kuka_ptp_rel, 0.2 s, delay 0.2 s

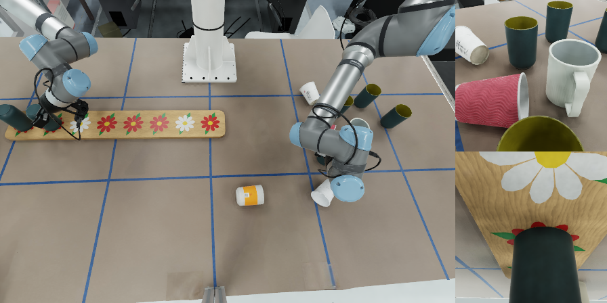R joints 33 -95 114 -118 85 -33, 347 -672 89, 0 -82 -58, 100 0 0, 88. L joints -55 -139 -55 -50 -124 -160, 540 468 73, -64 38 -67, 51 86 0, 69. Camera 856 3 810, -41 7 -91, 6 100 5

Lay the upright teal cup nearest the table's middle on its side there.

R: PTP_REL {A1 1.17, A2 1.41, A3 2.74, A4 -1.22, A5 1.62, A6 -1.28}
L: PTP_REL {A1 -0.48, A2 3.13, A3 -8.20, A4 -1.86, A5 -1.89, A6 1.38}
L: GRIP(28.7)
